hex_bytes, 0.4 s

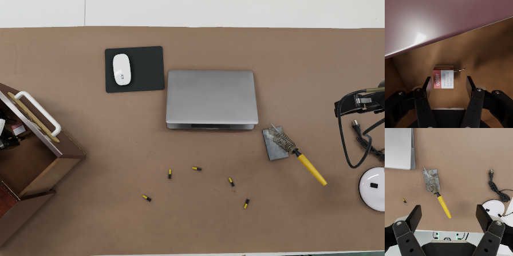R 387 555 109, 1 100 -6, 100 -1 9, 88. L -548 797 90, 0 100 0, 48 0 -88, 60. Camera 866, 2 99 12, 100 -2 0

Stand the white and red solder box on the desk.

8008008008008008000008007FE87F80080080050D
